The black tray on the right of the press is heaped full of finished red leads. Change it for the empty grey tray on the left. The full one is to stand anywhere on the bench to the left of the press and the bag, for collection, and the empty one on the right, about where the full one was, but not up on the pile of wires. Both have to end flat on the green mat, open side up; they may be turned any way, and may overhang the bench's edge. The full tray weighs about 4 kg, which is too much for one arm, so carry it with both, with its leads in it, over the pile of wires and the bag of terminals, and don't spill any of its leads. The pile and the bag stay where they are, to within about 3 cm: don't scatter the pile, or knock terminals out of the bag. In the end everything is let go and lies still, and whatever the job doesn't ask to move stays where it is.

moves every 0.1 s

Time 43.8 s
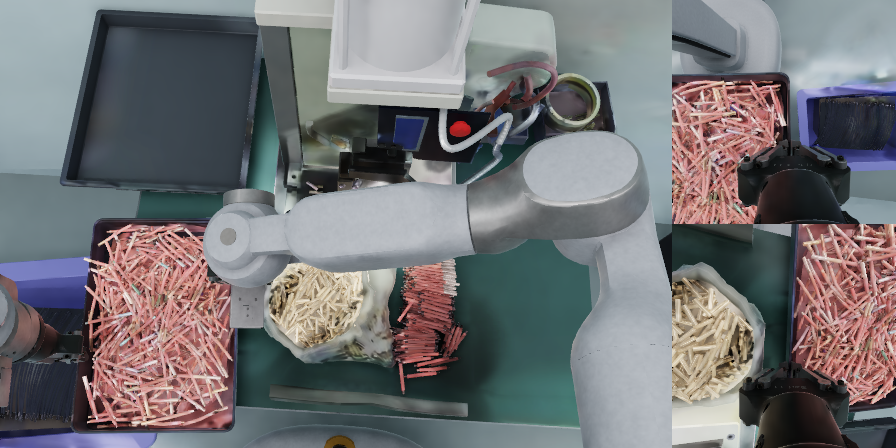C570 R458746319480597513402480497009e556641309 L404745289509600500400509499009e355613231

R505504498500500498507 L499502497499500500507
R504503498 L498504493
R504503498 L498504493
R504503498 L498504493
R504503498 L498504493
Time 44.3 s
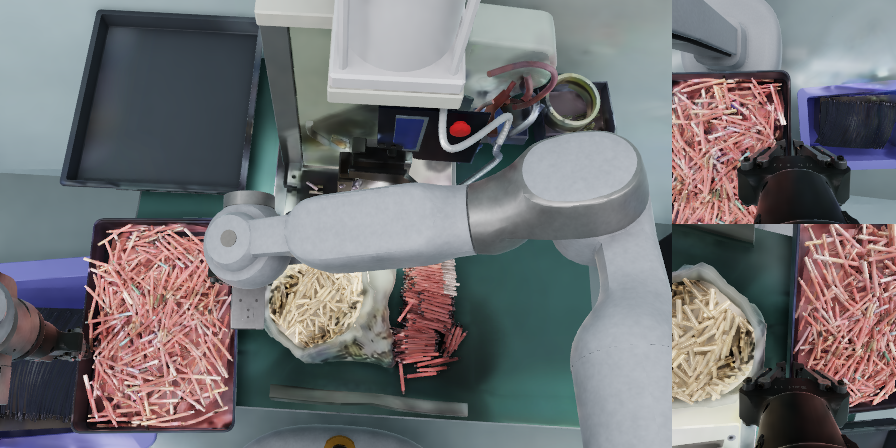C570 R458746319480597513402480497013e556641309 L404745289509600500400509499013e355613231

R504503498 L499503494
R503502499 L499502496
R502501500 L499501498
R502501501
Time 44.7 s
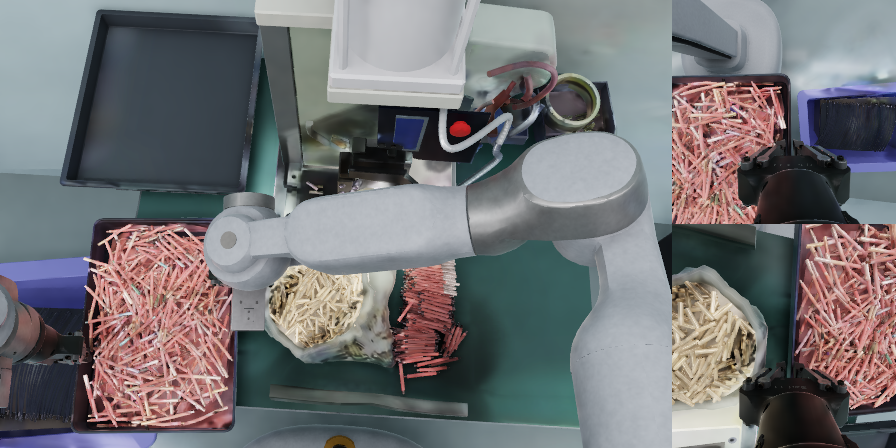C570 R459747319481597513402481497013e557641309 L404745288509600499400509499013e355613231

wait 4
R501492500 L499492500
R501484500 L498484500
R502468500 L497467505502499499500
R503456500e504456508 L498456507502497499500
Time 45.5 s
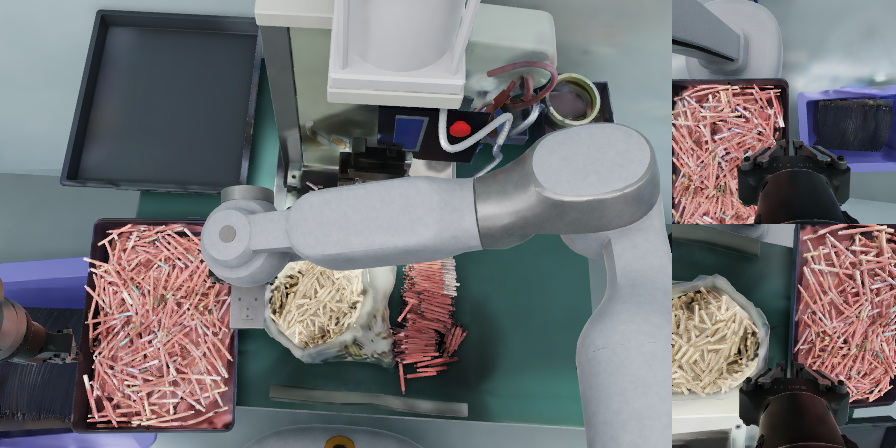C570 R460739317482598512402482498013e558637310 L403737288510600499400509497013e355610226

R508456499e509452507 L500466517504493499500
R516462502 L505482525506491498500e501492502
R520468497 L504489526505489498500e500493507
R524473497 L504492525505489498506
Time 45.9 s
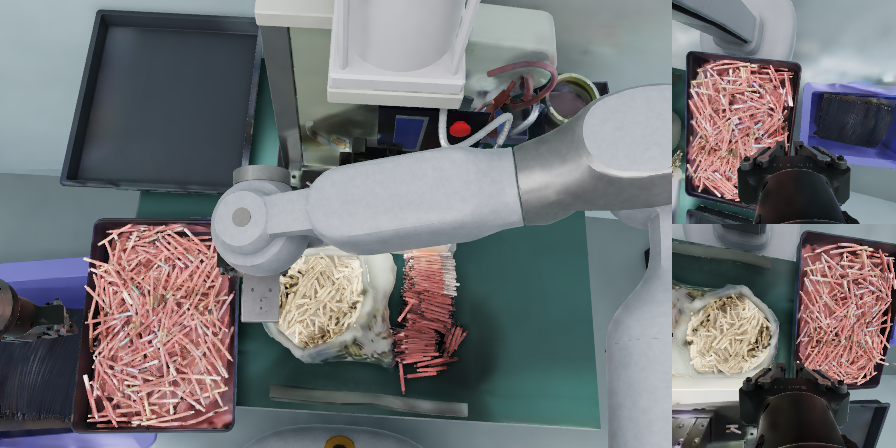C570 R466725317482597513402482497013e565623311 L404729297512599507402513484013e356607224

R529480496e529475496 L503495526505489498506
R533484496e531475494 L503496525505489498505
R521489498 L501497518504493499500
R522492498500501500500 L501496516503493499500
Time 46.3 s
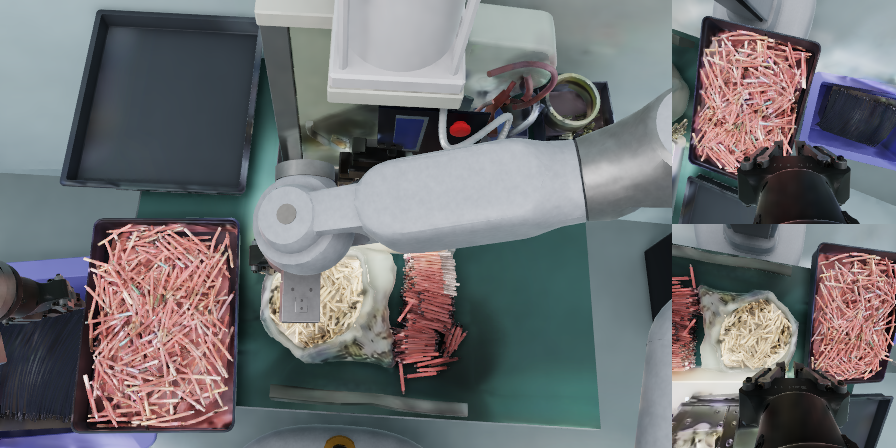C570 R477719315481597513402482498013e575615309 L406728305513598513406516472018e355609226

R530492497 L503496521504490498500
R536490498501502500500 L504495527505489498500
R522493498 L502496517503493499500
R522494497501501499500e518487492 L502496517503493499505
